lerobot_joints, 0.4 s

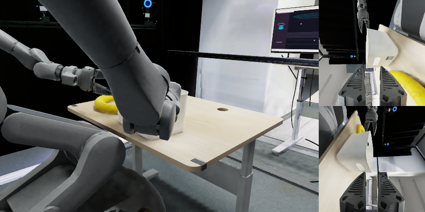R joints -120 -67 -3 -95 -49 20 -45, 380 -271 162, 80 59 -13, 15 2 99, 47. L joints 79 60 34 -91 59 -28 31, 426 89 132, 55 -82 -16, -12 12 -99, 60. Camera -164 -785 353, 66 69 -28, 72 -69 0
{"right_j1.pos": -120.1, "right_j2.pos": -66.9, "right_j3.pos": -2.6, "right_j4.pos": -94.9, "right_j5.pos": -48.6, "right_j6.pos": 20.4, "right_j7.pos": -44.8, "right_grip.pos": 39, "left_j1.pos": 79.1, "left_j2.pos": 60.1, "left_j3.pos": 34.1, "left_j4.pos": -91.5, "left_j5.pos": 59.2, "left_j6.pos": -27.8, "left_j7.pos": 31.4, "left_grip.pos": 50}

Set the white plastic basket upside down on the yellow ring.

{"right_j1.pos": -113.3, "right_j2.pos": -66.7, "right_j3.pos": -7.1, "right_j4.pos": -89.5, "right_j5.pos": -56.5, "right_j6.pos": 21.5, "right_j7.pos": -48.3, "right_grip.pos": 40, "left_j1.pos": 75.8, "left_j2.pos": 58.2, "left_j3.pos": 35.7, "left_j4.pos": -88.2, "left_j5.pos": 65.5, "left_j6.pos": -28.0, "left_j7.pos": 36.0, "left_grip.pos": 51}
